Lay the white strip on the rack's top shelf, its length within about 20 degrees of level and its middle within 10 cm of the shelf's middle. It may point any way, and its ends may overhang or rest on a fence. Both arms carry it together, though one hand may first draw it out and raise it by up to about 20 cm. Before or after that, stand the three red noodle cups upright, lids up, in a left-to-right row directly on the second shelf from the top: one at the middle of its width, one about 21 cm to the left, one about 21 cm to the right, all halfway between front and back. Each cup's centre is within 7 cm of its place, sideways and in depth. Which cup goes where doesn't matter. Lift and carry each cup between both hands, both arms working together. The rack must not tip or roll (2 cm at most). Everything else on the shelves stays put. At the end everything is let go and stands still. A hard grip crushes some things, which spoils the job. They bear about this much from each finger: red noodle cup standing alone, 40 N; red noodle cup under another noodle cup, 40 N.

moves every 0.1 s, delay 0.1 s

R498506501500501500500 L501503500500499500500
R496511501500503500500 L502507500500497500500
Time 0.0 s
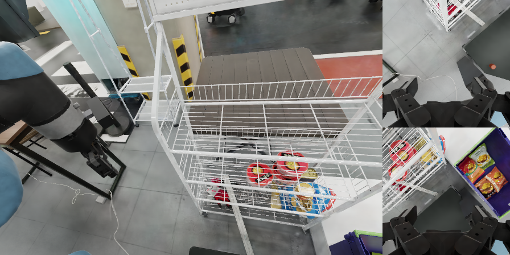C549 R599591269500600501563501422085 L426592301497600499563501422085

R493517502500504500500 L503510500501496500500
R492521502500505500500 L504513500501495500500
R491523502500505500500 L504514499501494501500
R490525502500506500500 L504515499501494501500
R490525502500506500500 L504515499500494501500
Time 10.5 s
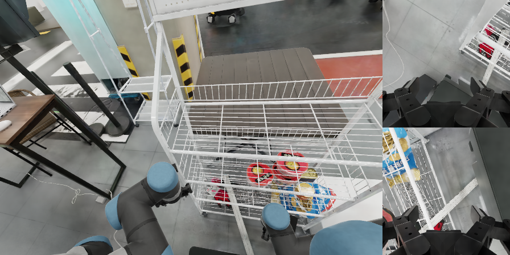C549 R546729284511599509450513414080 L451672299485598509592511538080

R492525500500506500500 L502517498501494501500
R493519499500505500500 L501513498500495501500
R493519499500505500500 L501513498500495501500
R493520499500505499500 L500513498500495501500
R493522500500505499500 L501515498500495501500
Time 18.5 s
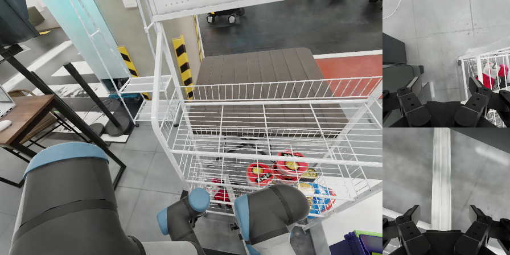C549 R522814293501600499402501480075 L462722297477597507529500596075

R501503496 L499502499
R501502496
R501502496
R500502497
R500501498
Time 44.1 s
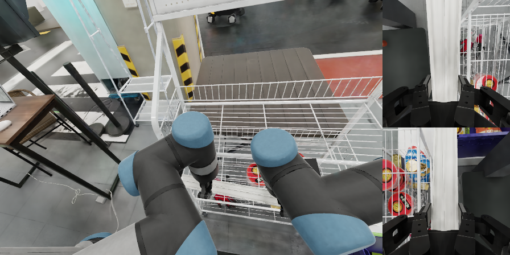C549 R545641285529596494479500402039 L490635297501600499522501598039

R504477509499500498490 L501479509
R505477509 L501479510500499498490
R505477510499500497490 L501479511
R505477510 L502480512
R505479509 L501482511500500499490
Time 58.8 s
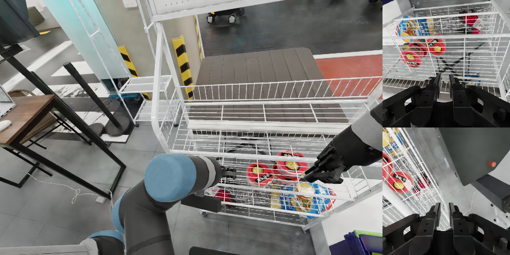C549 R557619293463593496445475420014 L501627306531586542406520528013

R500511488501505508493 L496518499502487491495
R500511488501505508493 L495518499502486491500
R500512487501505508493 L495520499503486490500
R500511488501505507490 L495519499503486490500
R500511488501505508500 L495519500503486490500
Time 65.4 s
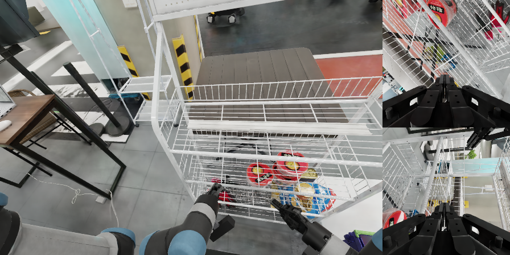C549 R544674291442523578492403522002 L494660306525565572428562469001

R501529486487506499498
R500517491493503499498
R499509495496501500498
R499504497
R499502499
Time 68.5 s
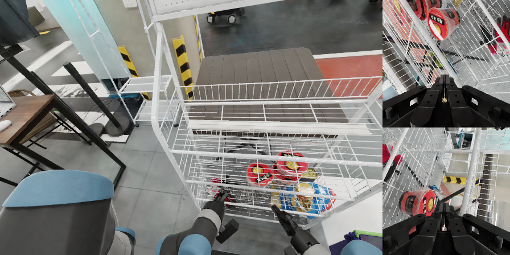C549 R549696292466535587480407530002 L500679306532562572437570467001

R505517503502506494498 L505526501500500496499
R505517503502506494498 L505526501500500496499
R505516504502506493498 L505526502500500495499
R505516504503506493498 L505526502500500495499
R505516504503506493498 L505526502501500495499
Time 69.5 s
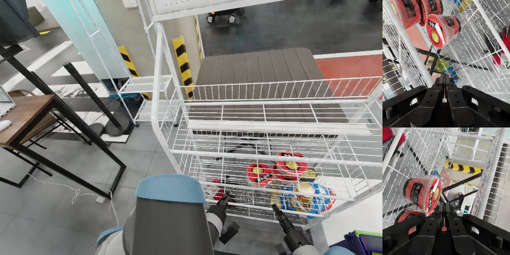C549 R552705296480533592471408527002 L503693307538558572444576468001

R506516506503506494498 L505525507501500495499
R506515506503506494498 L505524507501500495499
R506515506503506494498 L505524508502500495499
R506515506503505494498 L505524509502501495499
R506515506503505493498 L505523510502501495499
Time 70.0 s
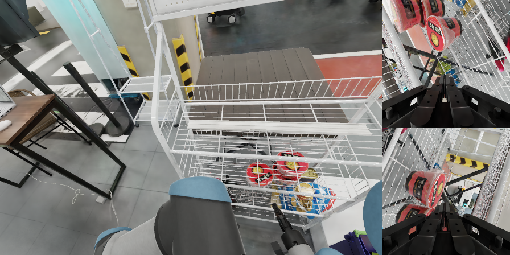C549 R554710298488531594467409526002 L505699309541555573448580469001

R506515506503505493498 L505523511502501495499
R506515506503506493498 L505523512502500494499
R506515506503506493498 L505523512502500494499
R506515506503506494498 L505523512502500494499
R506515506503505494498 L505523511502500495499
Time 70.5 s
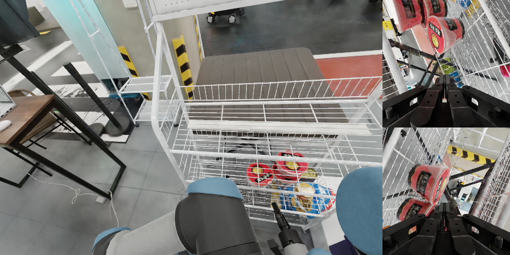C549 R555714300495529596462411525002 L508705313545550574453584471001

R506514506503505494498 L505523511502500495499
R506514506503505494498 L505522512502500495499
R507514506503506493498 L505522513502501495499
R507514506503506493498 L505522513502501495499
R507515506503506493498 L505522513502501494499
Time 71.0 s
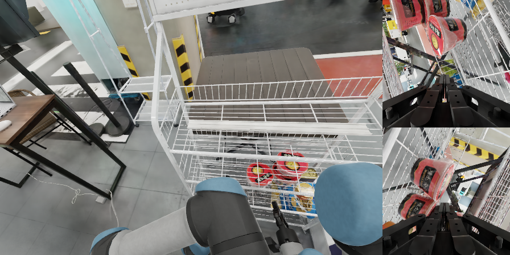C549 R557718302501525597458412524002 L510711316548546574458587473001

R506515506503506493498 L505522513501500494499
R506515506503505494498 L505522513501500494499
R506514506503505494498 L505522513501500495499
R506514506503505494498 L505522514502500495499
R507514506503505494498 L505522514502500495499
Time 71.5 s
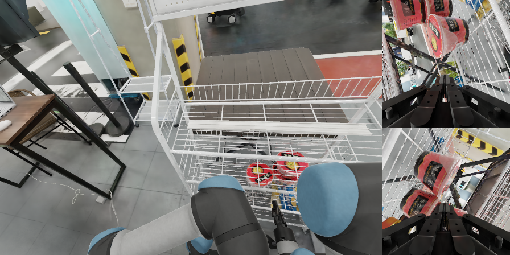C549 R558722304508522597454414523002 L512717320552542575464590475001

R507514506503506493498 L505521514502500495499
R507514507503506493498 L505521514502500495499
R507514507503506493498 L505521514501500494499
R507514507503506493498 L505521514501500494499
R507514506502505493498 L505522514501500494499
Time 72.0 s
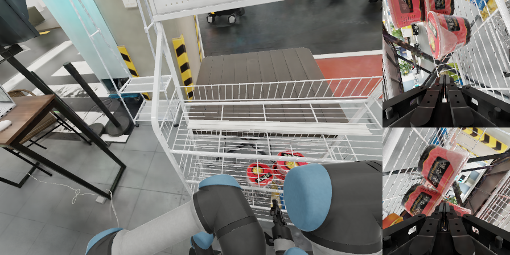C549 R560726306515518597449417523002 L514723324554537576469592477001

R506514506502505494498 L505521514501501495499
R505510504502504495498 L503517511501500496499
R505510504502504495498 L503516511501500497499
R505509504502504495498 L503515510501500497499
R505509504502504495498 L503515510501500497499
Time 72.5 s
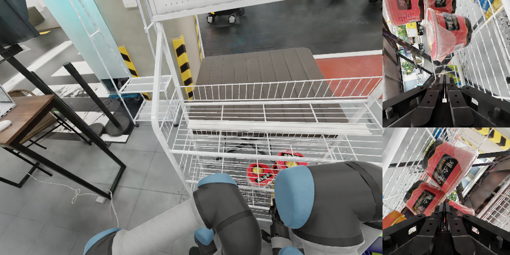C549 R562729308520514597446419523002 L516728328556533576475594478001

R505509504502504496498 L503515510501500497499
R505509504501504496498 L502515509501500497499
R504509504501503496498 L502514508501500497499
R504508503501503496498 L502513507500500497499
R504507503501503497498 L501512507
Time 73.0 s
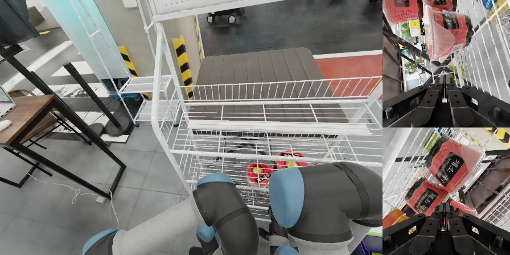C549 R563732310524511596443421524002 L517731331557530576478595479001

R504506502501503497498 L501511506500500498499
R503506502501503497498 L501511506
R503506502501502497498 L500510505500500498499
R503505501501502498498 L500509504
R503505501 L500509504
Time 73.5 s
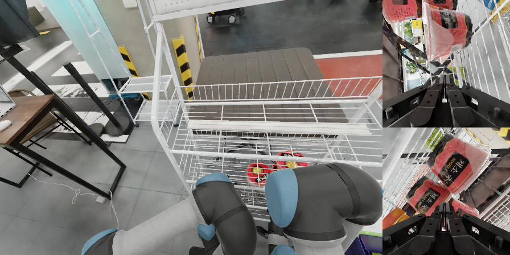C549 R564733311527509596441423524002 L518733333558528576481596479001

R503504501500502498498 L500508503500500499499
R502504501 L499508503
R502504500 L499507503500500499499
R502503500 L499507502
R502503500500501498498 L499507502
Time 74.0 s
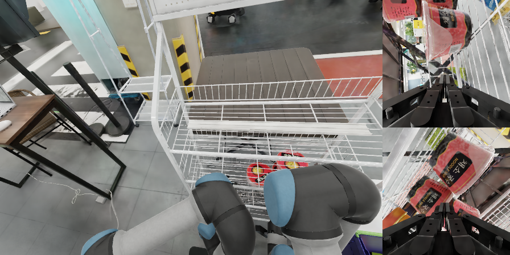C549 R564734311528508596440423524002 L519735334559527576482596480001

R502503500 L499507502
R502503500 L499506502500500499499
R502503500501501499498 L499506502
R502503500 L499506502
R502503500501501499498 L499506502
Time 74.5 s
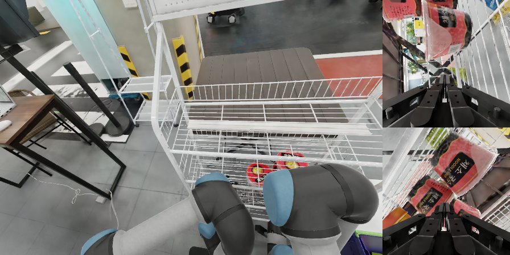C549 R564735312529507595440424524002 L519736335559526576483597480001

R501503500 L498506502
R501502500 L498506502500500499499
R501502500500501499498 L498507502
R501502500 L498506501
L498505500
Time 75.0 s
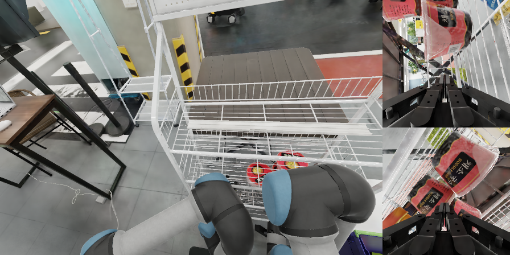C549 R565736312530506595439424524002 L519736336559525576484597480001

L498504500
L498504500
L498504500
L498503499
L498502499
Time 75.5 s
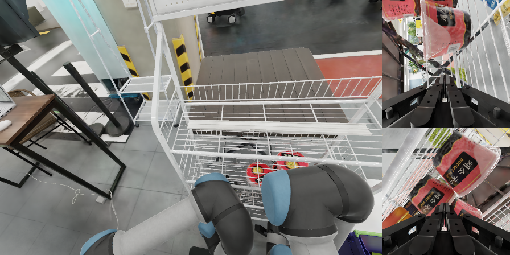C549 R565736312531506595439425525002 L519737336559525576485597480001

L499501499
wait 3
R502500505 L504500504
R504500511 L508500509
R506500516 L513500513
R508499520500501500498 L516500517
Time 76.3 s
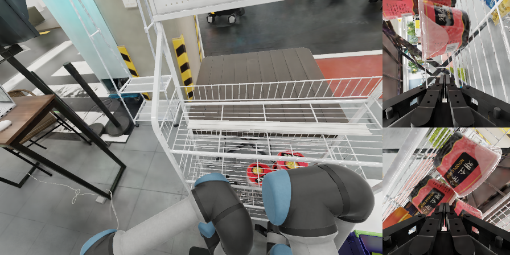C549 R565737312530507595439425525002 L519738336559526576484597480001

R509498522 L518498519
R509498524 L519497520
R509498524 L519497520
R510498525 L519496520501501500499
R508498520 L516496516
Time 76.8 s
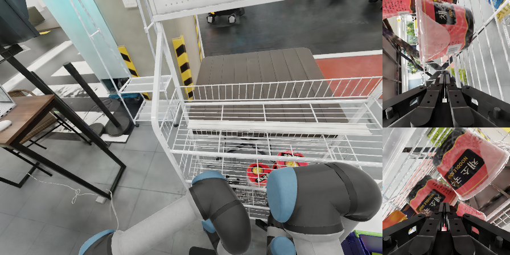C549 R568737318531507595439425526002 L524739341559526576484597479001

R507497520 L516496517
R507497521 L516496517
R507497523 L518495519
R507497525 L519495520
R507497525 L519495520
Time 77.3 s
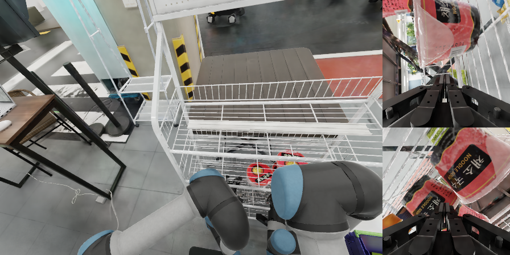C549 R570737324531507595439425526002 L528739346560526576483597480001

R507497525 L518495519
R507497523 L517495518
R506497520 L515495516
R505497519 L514495515
R504497517 L514495513
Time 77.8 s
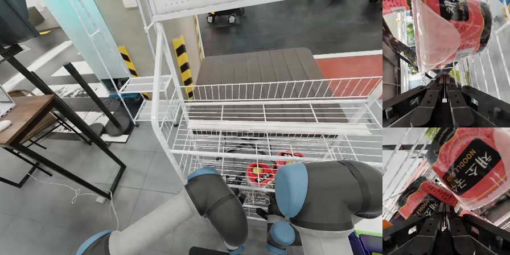C549 R571737330531507595439425526002 L532739351560526576483597480001

R503497514 L511494511
R501497511 L510494507
R499497509 L510495504
R497497507 L510495502
R495496507 L510495500
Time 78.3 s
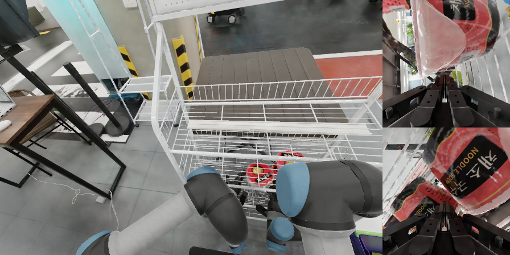C549 R572737333531507595439425526002 L535739353560526576483597480001

R494496506 L510495499
R494496506 L510495498
R495497505 L509495498
R497497504 L508495499
R498494503 L506492500
